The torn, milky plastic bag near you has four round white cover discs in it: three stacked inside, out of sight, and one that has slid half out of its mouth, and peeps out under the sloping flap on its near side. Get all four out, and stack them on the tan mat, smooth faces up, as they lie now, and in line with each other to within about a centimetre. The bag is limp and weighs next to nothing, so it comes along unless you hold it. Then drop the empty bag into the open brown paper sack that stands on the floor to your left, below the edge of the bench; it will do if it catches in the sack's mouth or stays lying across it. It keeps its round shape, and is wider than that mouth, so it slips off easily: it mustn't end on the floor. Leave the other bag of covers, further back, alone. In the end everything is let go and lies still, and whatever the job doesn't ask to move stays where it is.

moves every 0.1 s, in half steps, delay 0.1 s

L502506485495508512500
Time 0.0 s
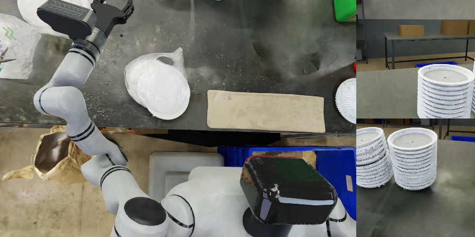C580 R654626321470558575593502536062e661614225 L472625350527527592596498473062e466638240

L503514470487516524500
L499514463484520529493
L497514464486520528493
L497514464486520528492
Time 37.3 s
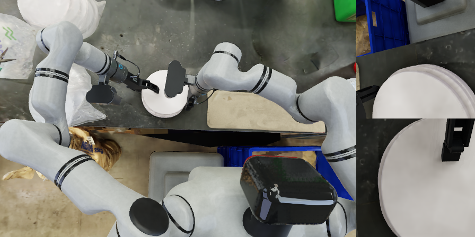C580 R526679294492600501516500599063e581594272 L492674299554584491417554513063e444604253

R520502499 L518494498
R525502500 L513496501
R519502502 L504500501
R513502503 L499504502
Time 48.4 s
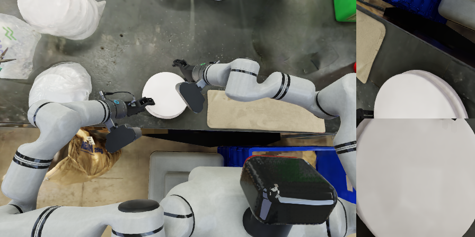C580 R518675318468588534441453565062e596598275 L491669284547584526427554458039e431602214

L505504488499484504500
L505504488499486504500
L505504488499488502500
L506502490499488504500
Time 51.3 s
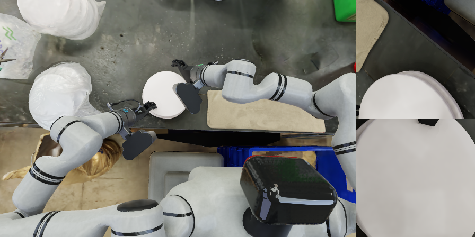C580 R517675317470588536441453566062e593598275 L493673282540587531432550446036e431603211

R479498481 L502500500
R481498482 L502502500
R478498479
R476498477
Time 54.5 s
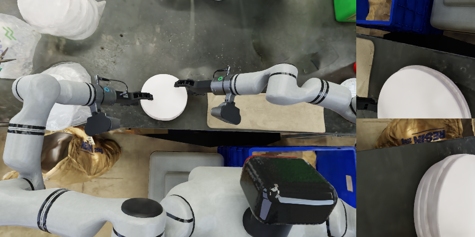C580 R520672300441579514423439517062e621602273 L487671290560579510422561487061e433606228

R502502475497478505500 L512510514500520492500
R501502479499480504500 L508510508499514494500
R501504487499490502500 L507504502499508496500
R500504490499494502500 L504502501
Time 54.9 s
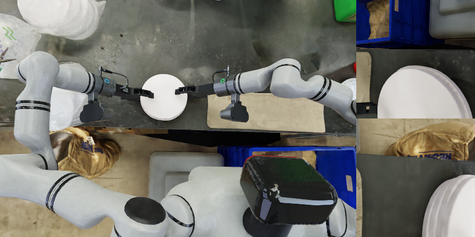C580 R521672295437578504423437503062e623604272 L488673293564577502423564498061e437608238

R497506488499492502500 L502504500
R499510488498490500500 L504506499
R498506490498492500500 L502506500
R497508495
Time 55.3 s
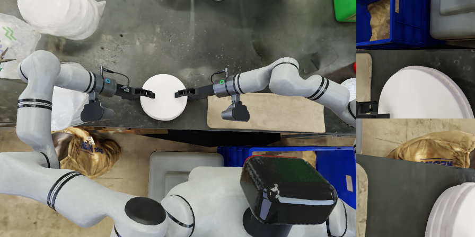C580 R520673293436577499423436498062e622605272 L489674293565576501424565498061e437608239

R495510497
R498508499
R500504500
hold
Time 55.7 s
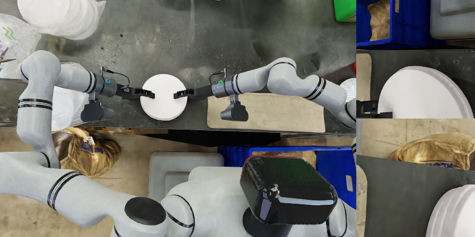C580 R520674293436577498423436498062e621606272 L489674293565576501424565498061e437608239

R502504500
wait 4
R502504501 L504502501500502502500
R505504503 L509502502
R501504504 L511502501
R499504502 L510502500
R496504501 L510502498
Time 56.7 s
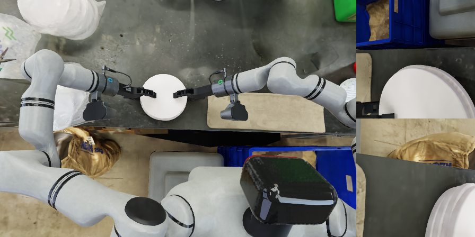C580 R519674293435576498424435499062e621606272 L490674294564577501423564499061e438608240

R494504499 L510500498
R492502500 L512498497
R489500499 L514496497
R489494499 L514490497
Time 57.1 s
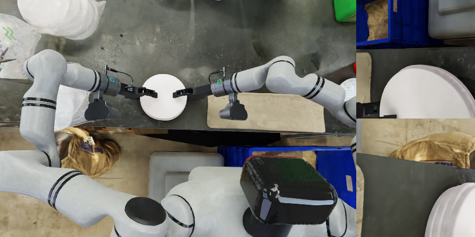C580 R519674294436577498423436499063e620606272 L491674294563578501422563499062e438608240

R487488499 L514484497
R489478499 L514476497
R489472499 L514470497
R488468501 L512470499
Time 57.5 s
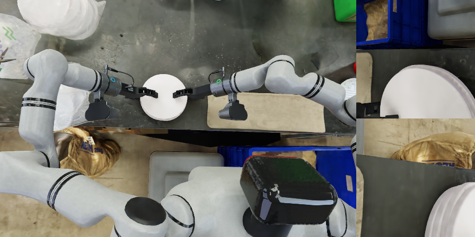C580 R519674294438578498422438499063e619605273 L491673293562578501422562498063e437608240

R488470501 L512472499
R487476499 L512478499
R487484499 L512486499
R487486499 L512488497
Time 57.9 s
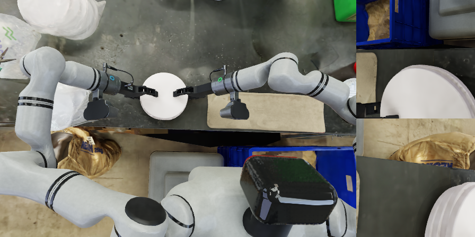C580 R519671294438578498422438499063e620603273 L491670293562578501422562498063e437606240

R487486499 L512488499
R487486499 L512488499
R487486499 L512488499
R487486499 L512488499
R487486499 L512488497
R498486499 L522488497
R507486496 L532488496
R525486494 L548490494
R537486493 L560492491
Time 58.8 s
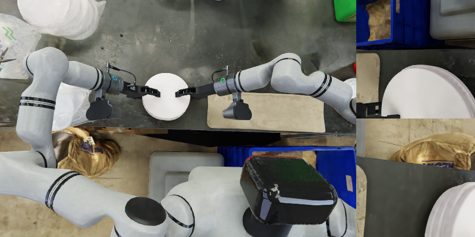C580 R523671293438578498422438498063e624603272 L495670293562578501422562498063e437607240

R550488494 L574492490
R558488494501502506500 L582492490
R538488497 L560492493501502496500
R537486499 L560490493501502496500
